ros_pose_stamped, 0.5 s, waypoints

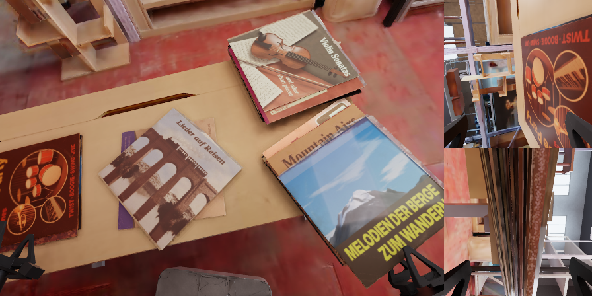R 323 -496 37, 88 47 -4, 4 2 100, 90. L 267 433 114, 96 10 -27, -27 -2 -96, 90. Camera 280 -152 725, 37 14 -92, 11 -99 -10
right_pose: {position: {x: 0.3229, y: -0.4957, z: 0.0369}, orientation: {x: 0.371, y: 0.620, z: 0.594, w: 0.353}}
right_gripper: {position: 0.0900}
left_pose: {position: {x: 0.2669, y: 0.4334, z: 0.1139}, orientation: {x: -0.590, y: 0.534, z: -0.403, w: 0.452}}
left_gripper: {position: 0.0897}

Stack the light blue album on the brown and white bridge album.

right_pose: {position: {x: 0.3274, y: -0.4948, z: 0.0456}, orientation: {x: 0.366, y: 0.610, z: 0.604, w: 0.360}}
right_gripper: {position: 0.0898}
left_pose: {position: {x: 0.2662, y: 0.4339, z: 0.1140}, orientation: {x: -0.589, y: 0.533, z: -0.405, w: 0.453}}
